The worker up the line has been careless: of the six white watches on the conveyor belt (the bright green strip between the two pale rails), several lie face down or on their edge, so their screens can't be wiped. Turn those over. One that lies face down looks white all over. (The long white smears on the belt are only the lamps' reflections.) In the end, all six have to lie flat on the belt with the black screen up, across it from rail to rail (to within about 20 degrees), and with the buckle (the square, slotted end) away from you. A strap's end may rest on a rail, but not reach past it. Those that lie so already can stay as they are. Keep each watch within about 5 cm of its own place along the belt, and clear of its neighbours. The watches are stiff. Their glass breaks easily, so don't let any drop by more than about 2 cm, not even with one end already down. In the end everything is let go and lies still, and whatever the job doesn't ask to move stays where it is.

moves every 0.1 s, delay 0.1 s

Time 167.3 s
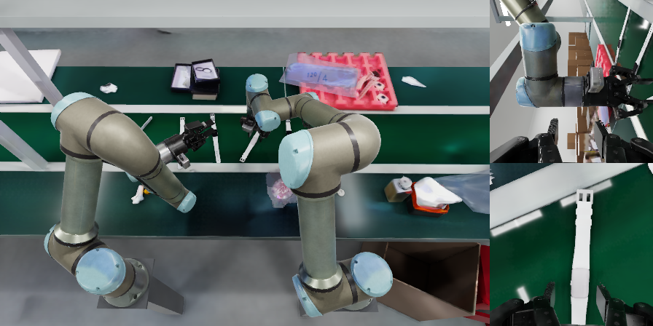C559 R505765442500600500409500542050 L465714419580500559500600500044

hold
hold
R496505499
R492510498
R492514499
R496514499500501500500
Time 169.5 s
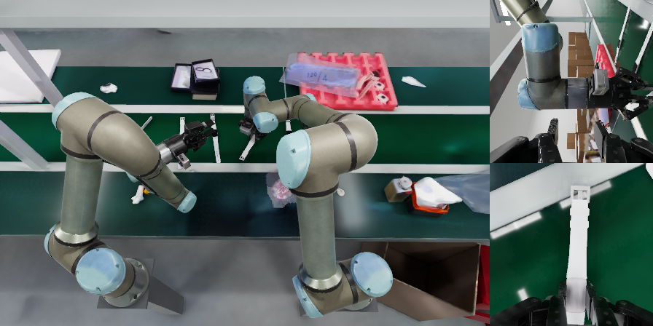C559 R503766441500600499409501542023 L465714419580500559500600500044

R501457504500450500490
R501458505500440500490
R502458506500433500490
R503458506501433501490
R503458507501433501490 L501500501
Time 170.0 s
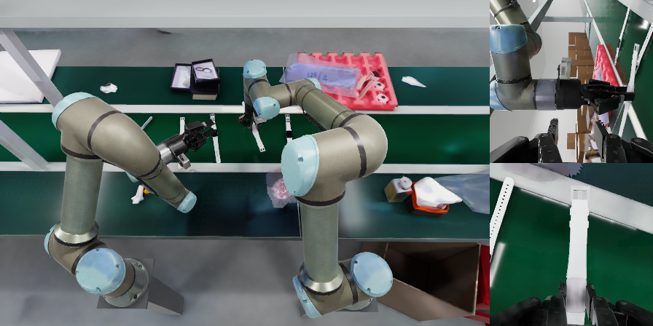C559 R503750442501600499404500471023 L465714419580500559500600500044

R503459508501433501490 L502499502
R504458509500433500490 L504500504
R504458510500433500490 L506500505
R505459510501433500490 L509500508
R505460511501434501490 L512501510
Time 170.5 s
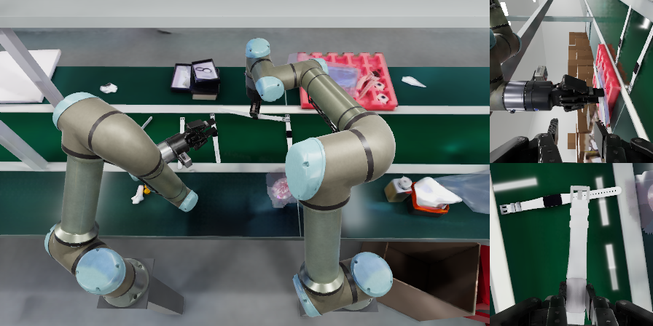C559 R505731446500600499491499400023 L467714420580500559500600501044

R505464511501443500490 L514501511
R504468511500453500490 L514501511
R504479508500475500490 L511501509
R504485506500490500490 L508501507
R502494503 L515501512
